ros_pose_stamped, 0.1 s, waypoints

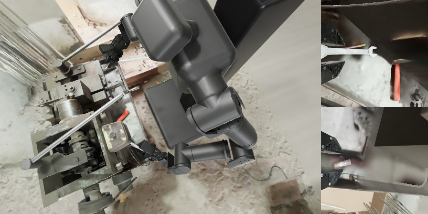R 301 -387 56, 60 3 -80, 20 -97 12, 30. L 295 195 57, 46 -49 -74, -80 -59 -11, 30. Camera 196 272 1164, -9 -22 -97, -92 38 0
right_pose: {position: {x: 0.3008, y: -0.3873, z: 0.0560}, orientation: {x: 0.942, y: 0.114, z: 0.316, w: 0.025}}
right_gripper: {position: 0.0297}
left_pose: {position: {x: 0.2946, y: 0.1950, z: 0.0570}, orientation: {x: 0.824, y: -0.440, z: 0.339, w: 0.117}}
left_gripper: {position: 0.0304}

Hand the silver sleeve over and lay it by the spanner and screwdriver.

right_pose: {position: {x: 0.3014, y: -0.3868, z: 0.0566}, orientation: {x: 0.941, y: 0.112, z: 0.317, w: 0.024}}
right_gripper: {position: 0.0302}
left_pose: {position: {x: 0.2935, y: 0.1976, z: 0.0570}, orientation: {x: 0.823, y: -0.444, z: 0.336, w: 0.116}}
left_gripper: {position: 0.0300}
